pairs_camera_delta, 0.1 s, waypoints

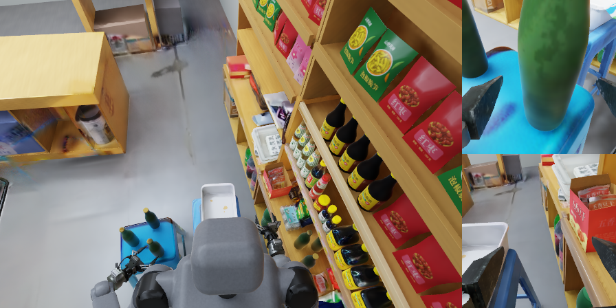R 180 331 1460, -18 -63 75, 98 -14 11, 88. L -427 529 1445, 56 -38 74, 79 52 -33, 88. Camera 1573, 2 -56 -82

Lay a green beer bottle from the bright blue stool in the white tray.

L: position x=+5 y=-4 z=+9 rotation rx=+0.1 ry=+0.1 rz=-0.2
